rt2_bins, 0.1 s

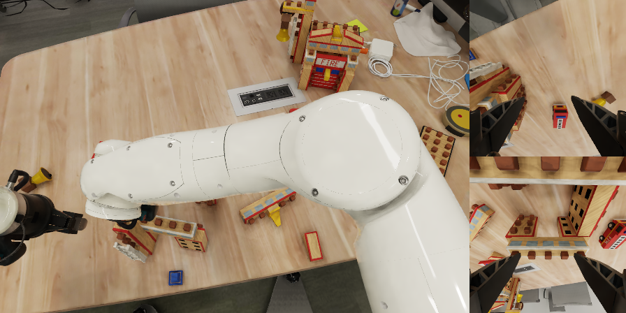R 506 15 157, 45 -21 -87, 42 91 0, 89. L 457 255 144, 24 -10 -97, 42 91 1, 81. Camera 171 -46 744, 50 -12 -86, -24 -97 0

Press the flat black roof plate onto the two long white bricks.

0 125 116 130 128 127 126 0 128 129 128 129 128 128 24
